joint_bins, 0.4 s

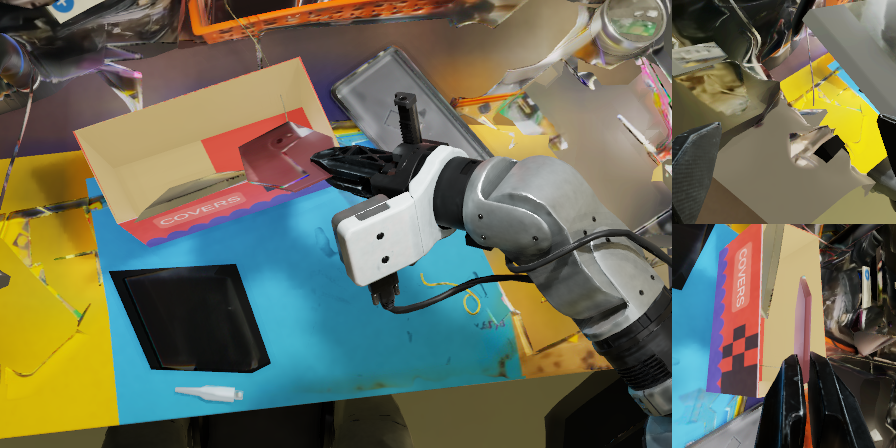R joints -42 -61 34 -14 7 -5 48, 297 -48 165, 30 76 -58, 69 25 68, 3. L joints 57 70 89 -3 -47 42 -82, 160 354 254, 70 -40 -59, -47 -88 4, 82. Camera 134 6 846, 17 -9 -98, 0 -100 9

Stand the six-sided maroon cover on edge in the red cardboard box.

117 135 131 141 131 127 138 0 128 128 128 128 128 128 128 255
